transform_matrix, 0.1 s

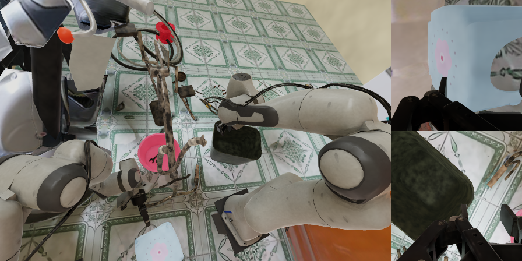R 370 -458 447, -19 -8 -98, -18 98 -5, 45. L 116 38 164, -86 -5 -51, 51 9 -86, 88. Camera 65 -4 1218, 40 -33 -86, -36 -91 19
right matrix: -0.965 -0.180 -0.193 0.370 -0.167 0.983 -0.081 -0.458 0.205 -0.046 -0.978 0.447; gripper: 0.045
left matrix: -0.088 0.507 -0.857 0.116 0.995 0.085 -0.052 0.038 0.047 -0.858 -0.512 0.164; gripper: 0.088

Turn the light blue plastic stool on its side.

right matrix: -0.964 -0.180 -0.194 0.370 -0.167 0.983 -0.081 -0.458 0.205 -0.046 -0.978 0.447
left matrix: -0.094 0.453 -0.886 0.106 0.996 0.040 -0.085 0.029 -0.003 -0.891 -0.455 0.156; gripper: 0.087
